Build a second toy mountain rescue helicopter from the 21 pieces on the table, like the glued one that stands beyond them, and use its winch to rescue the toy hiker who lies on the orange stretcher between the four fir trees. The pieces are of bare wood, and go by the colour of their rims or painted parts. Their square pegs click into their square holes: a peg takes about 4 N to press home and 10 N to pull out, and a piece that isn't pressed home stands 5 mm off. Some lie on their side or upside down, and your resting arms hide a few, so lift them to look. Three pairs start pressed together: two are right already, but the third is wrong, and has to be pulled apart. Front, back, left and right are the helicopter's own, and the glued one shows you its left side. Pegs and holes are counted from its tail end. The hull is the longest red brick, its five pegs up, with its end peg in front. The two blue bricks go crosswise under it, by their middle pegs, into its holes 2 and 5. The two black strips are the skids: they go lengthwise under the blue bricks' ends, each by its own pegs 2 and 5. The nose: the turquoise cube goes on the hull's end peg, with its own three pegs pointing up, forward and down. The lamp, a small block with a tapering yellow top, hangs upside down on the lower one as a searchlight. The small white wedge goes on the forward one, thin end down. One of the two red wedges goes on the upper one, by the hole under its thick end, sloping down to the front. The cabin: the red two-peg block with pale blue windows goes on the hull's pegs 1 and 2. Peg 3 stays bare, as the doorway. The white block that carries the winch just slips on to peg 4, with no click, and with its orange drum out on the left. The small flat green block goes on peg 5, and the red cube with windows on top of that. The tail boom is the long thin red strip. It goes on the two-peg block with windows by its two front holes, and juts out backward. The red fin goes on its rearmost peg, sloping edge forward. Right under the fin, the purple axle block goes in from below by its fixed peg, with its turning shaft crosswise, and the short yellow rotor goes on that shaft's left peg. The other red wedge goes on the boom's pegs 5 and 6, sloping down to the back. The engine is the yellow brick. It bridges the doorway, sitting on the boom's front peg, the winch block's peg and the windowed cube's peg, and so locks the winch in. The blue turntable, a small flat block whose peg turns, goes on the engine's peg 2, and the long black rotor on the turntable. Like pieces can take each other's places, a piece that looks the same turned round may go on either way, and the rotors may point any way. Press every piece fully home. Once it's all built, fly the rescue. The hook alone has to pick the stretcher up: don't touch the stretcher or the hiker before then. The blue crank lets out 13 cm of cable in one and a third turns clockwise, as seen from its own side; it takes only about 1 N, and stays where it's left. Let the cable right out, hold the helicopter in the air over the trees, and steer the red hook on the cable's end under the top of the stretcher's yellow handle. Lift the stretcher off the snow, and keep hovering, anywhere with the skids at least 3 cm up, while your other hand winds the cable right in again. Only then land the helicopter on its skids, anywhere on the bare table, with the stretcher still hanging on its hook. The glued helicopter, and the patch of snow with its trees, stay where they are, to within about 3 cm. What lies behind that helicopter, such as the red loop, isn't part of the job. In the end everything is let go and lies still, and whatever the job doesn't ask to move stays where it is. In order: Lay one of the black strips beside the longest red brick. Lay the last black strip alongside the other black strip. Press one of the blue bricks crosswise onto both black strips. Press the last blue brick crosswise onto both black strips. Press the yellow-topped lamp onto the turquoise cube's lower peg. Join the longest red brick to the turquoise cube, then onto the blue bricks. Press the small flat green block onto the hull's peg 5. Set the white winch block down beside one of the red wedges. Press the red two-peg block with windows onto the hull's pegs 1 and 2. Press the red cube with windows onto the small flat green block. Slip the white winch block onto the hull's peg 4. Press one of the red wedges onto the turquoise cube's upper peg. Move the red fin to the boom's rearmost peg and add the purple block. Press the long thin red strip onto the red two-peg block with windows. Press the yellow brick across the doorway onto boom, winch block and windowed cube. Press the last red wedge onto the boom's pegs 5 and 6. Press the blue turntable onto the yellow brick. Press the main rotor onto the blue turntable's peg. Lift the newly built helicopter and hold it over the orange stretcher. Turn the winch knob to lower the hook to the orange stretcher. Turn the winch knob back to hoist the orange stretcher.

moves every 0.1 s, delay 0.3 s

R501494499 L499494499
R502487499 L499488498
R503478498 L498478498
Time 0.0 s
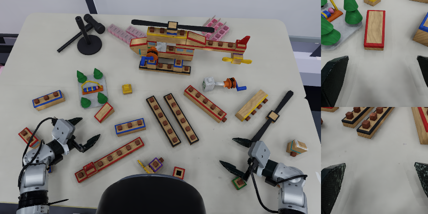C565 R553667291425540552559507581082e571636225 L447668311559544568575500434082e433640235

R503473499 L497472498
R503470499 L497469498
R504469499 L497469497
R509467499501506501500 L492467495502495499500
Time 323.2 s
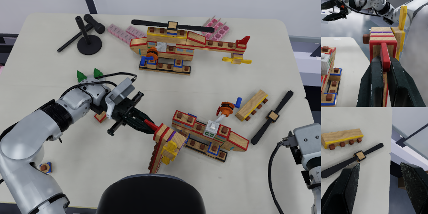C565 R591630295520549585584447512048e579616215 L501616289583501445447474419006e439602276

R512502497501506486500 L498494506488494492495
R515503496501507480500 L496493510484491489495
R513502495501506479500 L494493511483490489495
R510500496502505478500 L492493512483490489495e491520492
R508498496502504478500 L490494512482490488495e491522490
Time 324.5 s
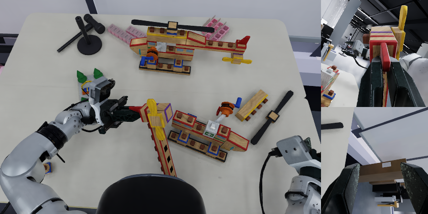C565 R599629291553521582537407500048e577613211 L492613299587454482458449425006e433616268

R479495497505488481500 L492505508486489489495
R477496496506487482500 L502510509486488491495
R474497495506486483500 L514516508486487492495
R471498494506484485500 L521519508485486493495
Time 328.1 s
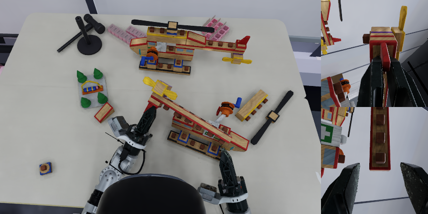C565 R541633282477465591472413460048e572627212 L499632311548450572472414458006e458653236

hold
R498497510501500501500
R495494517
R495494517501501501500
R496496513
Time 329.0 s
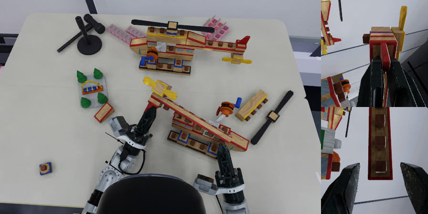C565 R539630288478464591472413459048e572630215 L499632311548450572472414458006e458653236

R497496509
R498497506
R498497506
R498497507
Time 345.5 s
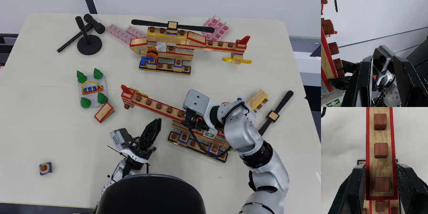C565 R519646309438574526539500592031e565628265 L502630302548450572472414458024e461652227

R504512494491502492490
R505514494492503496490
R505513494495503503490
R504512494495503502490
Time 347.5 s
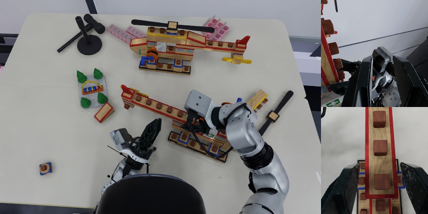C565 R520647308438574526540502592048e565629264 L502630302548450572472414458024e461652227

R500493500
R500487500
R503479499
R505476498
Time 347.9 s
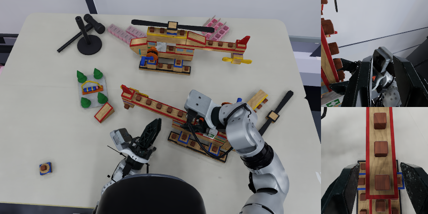C565 R519646309438574526539500592048e565628265 L502630302548450572472414458024e461652227

R519473499499504500524
R531473501498507501524
R539477503499508501514
R539481505499508502500e522478483
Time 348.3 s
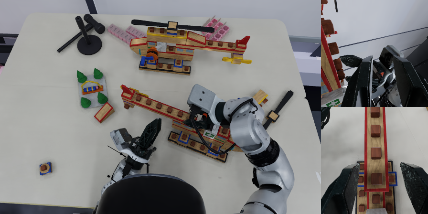C565 R521639309438574528540499592053e567624266 L502630302548450572472414458024e461652227

R538485505500507502500e520479482
R537486504499507502500
R536486505499507503500
R538485506500508502500
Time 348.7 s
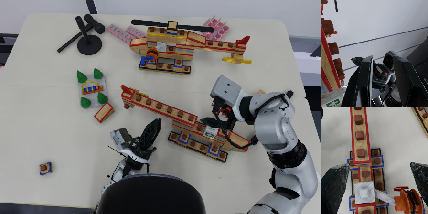C565 R535631310442574534549498587072e573617262 L502630302548450572472414458024e461652227

R539486506500508502500
R540486506500508502500e508479486
R541486506500508502500e507478488
R541488506499511502500
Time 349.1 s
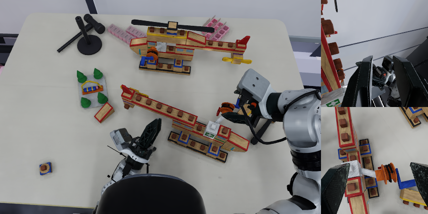C565 R548627311445574538556499583072e578610257 L502630302548450572472414458024e461652227

R540492507499512502500
R538494506499513501500
R535499508500517501500
R532504509500520501500
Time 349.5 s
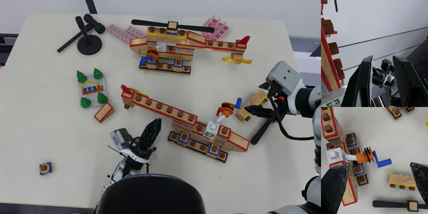C565 R561622313448573544564499577072e579604253 L502630302548450572472414458024e461652227

R530507509500523501500e502496495
R529508509500524501500e501497496
R526510508499524502500
R525511509499524502500
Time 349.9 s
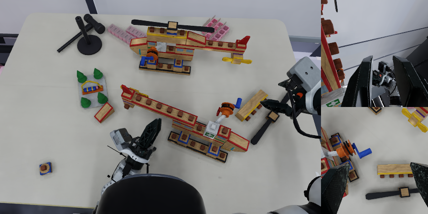C565 R573622316458573554577499563072e580603253 L502630302548450572472414458024e461652227

R525510509500524502500
R526509508500524502500
R527509507500524502500
R527509507500524502500
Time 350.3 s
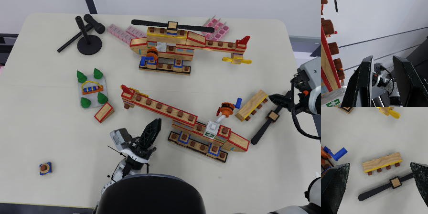C565 R581625319474573563592498540072e580603253 L502630302548450572472414458024e461652227

R527508507500524501500
R528508507500525500500
R528510506499525500500
R527511506499524501500
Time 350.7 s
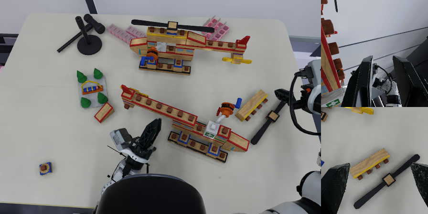C565 R589628323490572569599500515072e578606256 L502630302548450572472414458024e461652227

R520518506499523500500
R512524506499523500500
R499531506500520500500
R492531506500517499500
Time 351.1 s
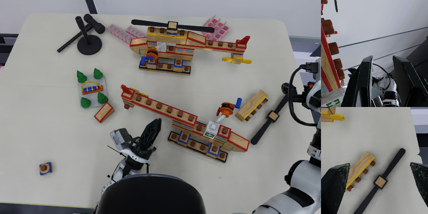C565 R596632326508572569599500488072e575610262 L502630302548450572472414458024e461652227

R492525504500513499500
R491522504501512498500
R491524504500511497500
R488525505500510498500e481521502
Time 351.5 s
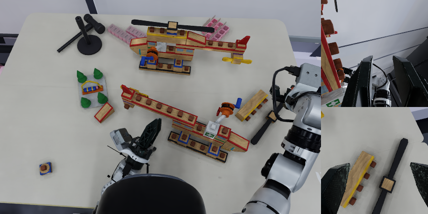C565 R594644329521573565594502467072e568620267 L502630302548450572472414458024e461652227

R494516505501509497500e487513500
R491513506502506498500
R489512506501504499500
R492510505501503498500
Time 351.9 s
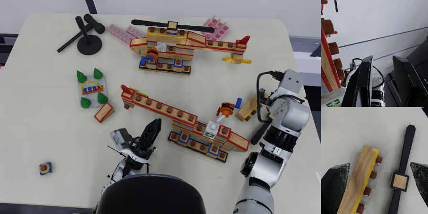C565 R590654330531574560589500454072e560628269 L502630302548450572472414458024e461652227

R495506504501502498500
R495506503500501498500
R495506503499501498500
R494506503499501498500
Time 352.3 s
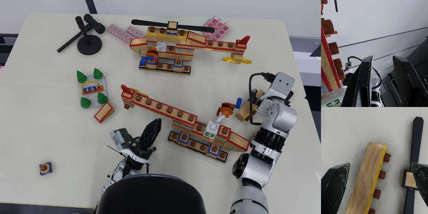C565 R587658332534573560586501449072e557631269 L502630302548450572472414458024e461652227

R495506503500501498500
R495503504
R497501503
R497500502
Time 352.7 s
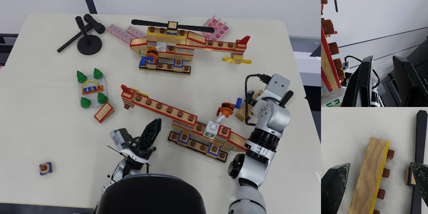C565 R586661332536573558585501447072e555632269 L502630302548450572472414458024e461652227

R498499502
R498499502
R498499502
R498498502
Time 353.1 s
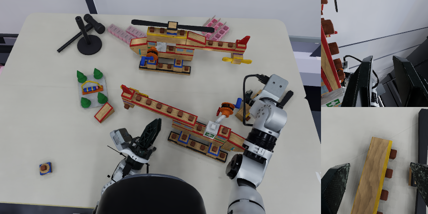C565 R586662332537573558584501446072e554633269 L502630302548450572472414458024e461652227

R498498502
R499498501
hold
hold
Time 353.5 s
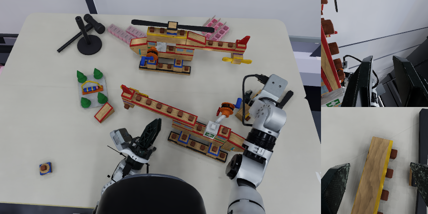C565 R585662332537572558584501446072e554633269 L502630302548450572472414458024e461652227

hold
hold
hold
hold
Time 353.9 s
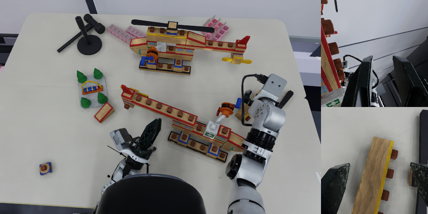C565 R585662333537572558585500447072e554633269 L502630302548450572472414458024e461652227

R501505501
R503512502
R504516502
R503518500
R502512500
R501511500
R500511500
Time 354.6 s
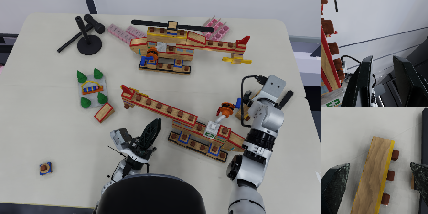C565 R586665333537572559585500447072e554633269 L502630302548450572472414458024e461652227

R501512500
R500510500
R500510500
R500510499
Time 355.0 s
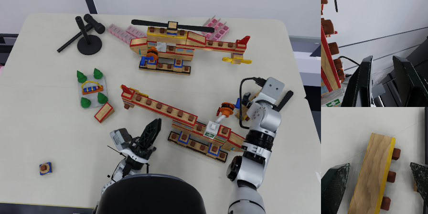C565 R586668334537572559584500446072e554634269 L502630302548450572472414458024e461652227

R500509499
R500508499
R499507499
R499506499
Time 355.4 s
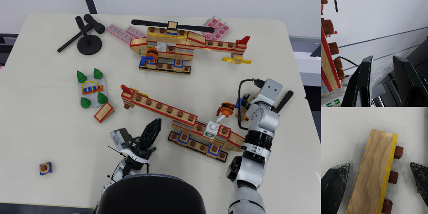C565 R587670334537572559584500446072e554634268 L502630302548450572472414458024e461652227

R499504499
R499504499499501500460
R499503499499501500460
R499503499499501500460
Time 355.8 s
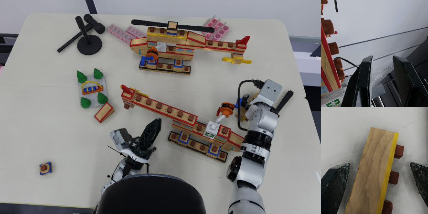C565 R587671334537572559584500446072e554634268 L502630302548450572472414458024e461652227

R499503499499500501460
R500503499499500501460
R499503499499500501460
R500503498
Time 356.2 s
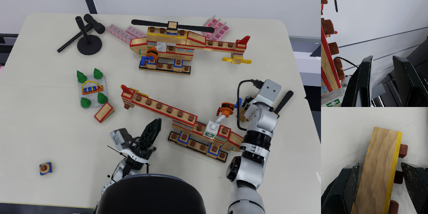C565 R586671334538572559584500446050e554634268 L502630302548450572472414458024e461652227

R499503498
R499503498
R499503498
R499502499
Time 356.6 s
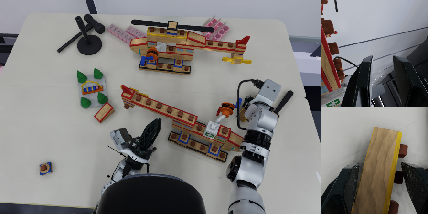C565 R587671334538572559584500446050e554634269 L502630302548450572472414458024e461652227

R499502498
R499503498
R499502499
R499496499
R499489499
R500475502504499496490
R503462507510498492490
R503452513516496488490
R501453515518494486490
R498454515519492485490
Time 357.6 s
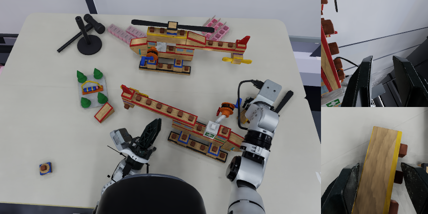C565 R586669333538572558584498446049e554634268 L502630302548450572472414458024e461652227

R496453515520491484490
R492451514520490483490
R491450512520490483490
R489450511519490483490 L489492501503502503528
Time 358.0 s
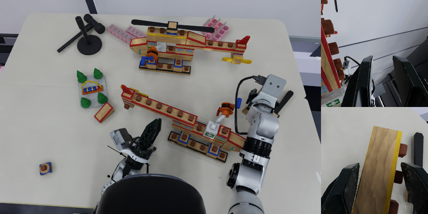C565 R587658336543556570587493452049e554637265 L502630302548450572472414458024e461652227

R486451509518489483490 L478484502506504507528
R485456507516489484490 L468476504508506509517
R485461505514490486490 L465471504509506508500
R486465504513491488490 L466472504509506507500
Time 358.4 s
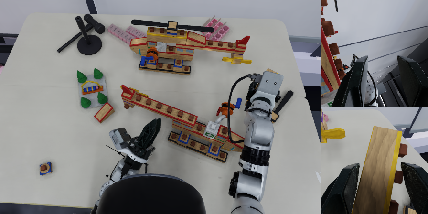C565 R584646339542535584591485461049e556640261 L500630302551450570474413457042e458652228

R485466502512491488490 L465471504509506507500
R484467501512491487490 L464471504509506508500e474486518
R485469501511491488490 L465474505508505508500e486492518
R481467500512490487490 L468474505509505510500
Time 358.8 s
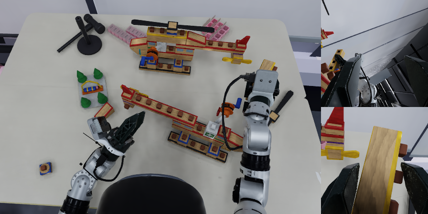C565 R579637340535519592592475470049e558641258 L490622303563450560481415450051e446648234

R477465499512488485490 L469476505510506514500
R471465497512486484490 L476479504510506517500
R470465495512485483490 L482483503510506517500
R468468493512485483490 L488486504510505517500
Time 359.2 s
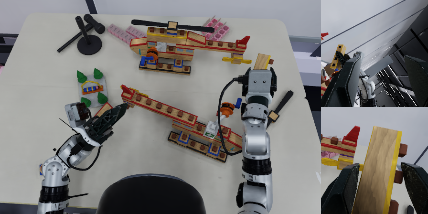C565 R573630341526507596591464478049e560640255 L481613305573453549486419443051e439644241

R467469492512485483490 L490487505510505517500
R466472491511485483490 L491487505509505518500
R466474490510485483490 L492487504509506518500
R466477489509485483490 L492488505509506518500e492471521
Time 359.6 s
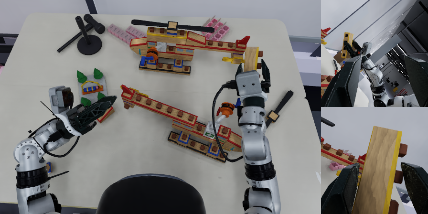C565 R563622340509495599585449489049e564639253 L477608306586465536497425434051e433636250

R465479488509485483490 L492488505509505518500e494469519
R465481486509485483490 L492488505508505518500
R465483485508484483490 L491488505508504518500
R466486483507484483490 L492488506509505517500
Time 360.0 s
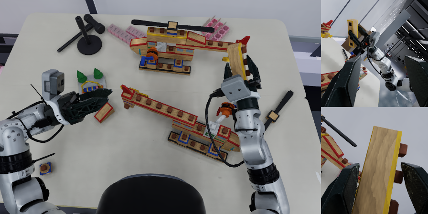C565 R551616338489488599575433500049e567637251 L476605306595481524506434425051e429626257

R466487482507485483490 L492488506509505518500
R467489481507485483490 L491488506510505518500
R467491481507485483490 L491489506509504518500
R468492480507485483490 L492490506509504518500
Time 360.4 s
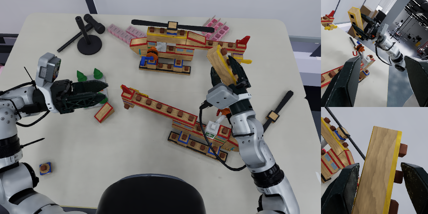C565 R539614333469488594559420509049e570634251 L475601307599501514512444418051e428614262

R468493479507485483490 L494490506509504518500
R470496479506485482490 L505498507510504518500
R471497478506485482490 L515506507510505518500
R475498480506487484490 L527511505509505514500e507491507
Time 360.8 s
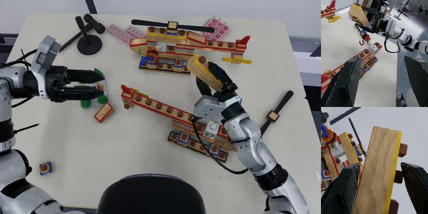C565 R527614328450493587539409515049e573630250 L474598308597522506515457411051e430603267

R479499482505488487490 L531511505510504512500e507494507
R482498484505490488490 L533511502508505508500
R484499484505490488490 L535510503508505507500
R485499484505491489490 L533507504508504506500
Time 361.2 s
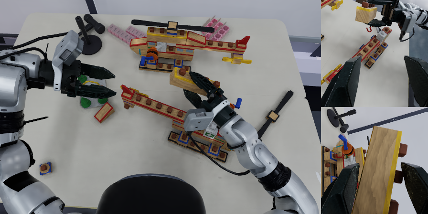C565 R518616321436503577517403518049e575627251 L481602310591542503517469406051e433599270

R488499486504492490490 L529503504508502505500
R490497489504493492490 L521500504507501504500
R493496492504495494490 L516498505506500503500
R495496493504496495490 L513496505506500502500
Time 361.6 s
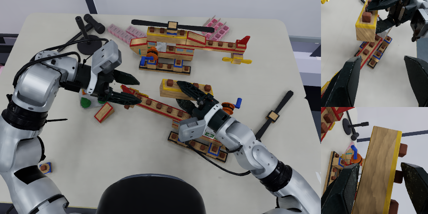C565 R512618316429511569501402517049e576624252 L493610310585552498513476404051e437600274

R496496494504496496490 L511495506506499502500
R497495495504497497490 L509493506505499501500
R497494496504497497490 L507492506505499500500
R496493496504497498490 L507491505505500499500
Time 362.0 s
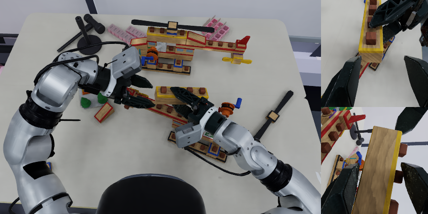C565 R509620313426516565493402516049e576623253 L500614309582557498511480403051e441601277

R494492494504496498490 L508491504505500499500
R495492495504497499490 L509491504504501499500
R499493498503498499490 L505490505504499499500
R500493499503499499490 L502489506504498499500
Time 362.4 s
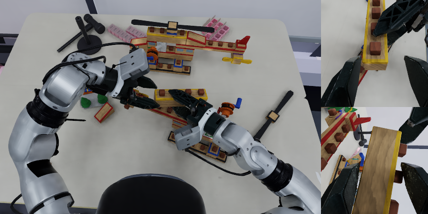C565 R508621312425519563488402516049e576622253 L502615310580560498511482402051e443601278

R500492500503499500490 L500488506504498498500
R501492501 L500487506504498498500
R501492501 L500487505504498497500
R501492501 L500486505504498497500
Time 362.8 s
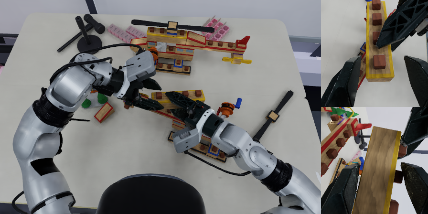C565 R507621310423520561486402515049e576622253 L504616310579561497510483402051e444601279

R502493502 L500486505503499497500
R501496502 L499489504502499498500
R501498501 L499493503
L499497501
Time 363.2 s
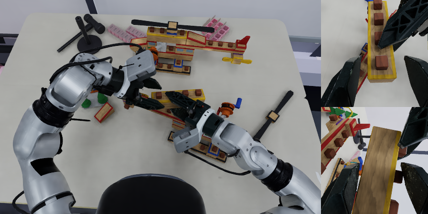C565 R507620310423519561486402513049e576622253 L504615310579561499510485402051e444601279

L500498501
hold
hold
hold
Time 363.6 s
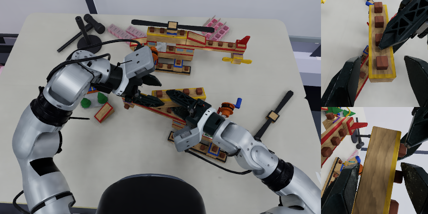C565 R507619311423518561487402512049e576622253 L504613311580560500510486402051e444600279

hold
L503505500
L507509500499498500500
L509513500
L510514498498498499500
L511512498
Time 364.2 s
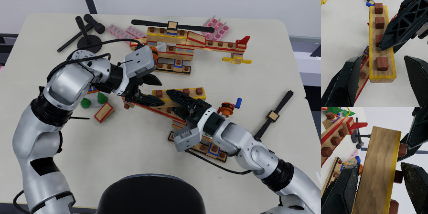C565 R507619311423518561487402512049e576622253 L505614311580560501511486402051e445601279

L512510498
L509506498
L508506498
L507506498
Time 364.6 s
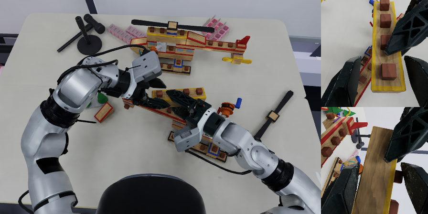C565 R507619311423518561487402512049e576622253 L508618312580560503514486402051e446604280

L508506497
L505505498
L506505497
L506505498
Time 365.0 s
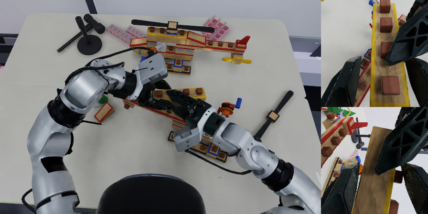C565 R507619311423518561487402512049e576622253 L511620312580560503514486402051e448605281

L506505497
L504504498
L503504498
L503503498
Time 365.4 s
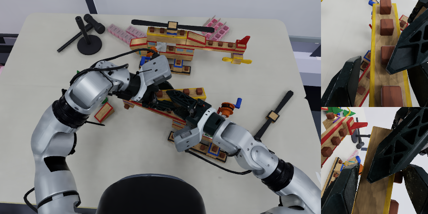C565 R507619311423518561487402512049e576622253 L513621312580560503514486402051e449606282

L502502498
L501502498499501500460
L500502498499501500460
L500502498499501500462
